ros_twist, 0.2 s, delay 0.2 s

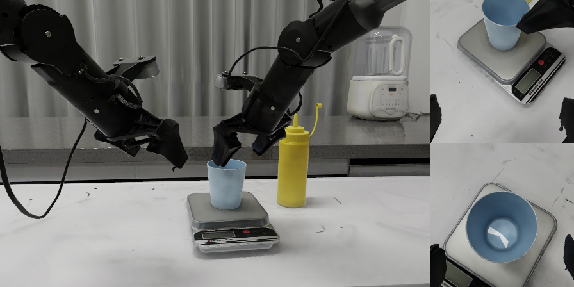R 306 -48 145, 43 37 -83, 65 -76 0, 99. L 209 91 170, 52 -48 -71, -68 -73 0, 98. Camera -285 19 291, 98 -4 -21, -4 -100 0

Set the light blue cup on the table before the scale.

right_twist: {linear: {x: 0.019, y: 0.017, z: -0.038}, angular: {x: -0.01, y: 0.01, z: -0.01}}
right_gripper: {position: 0.099}
left_twist: {linear: {x: 0.000, y: 0.000, z: 0.000}, angular: {x: 0.00, y: 0.00, z: 0.00}}
left_gripper: {position: 0.099}
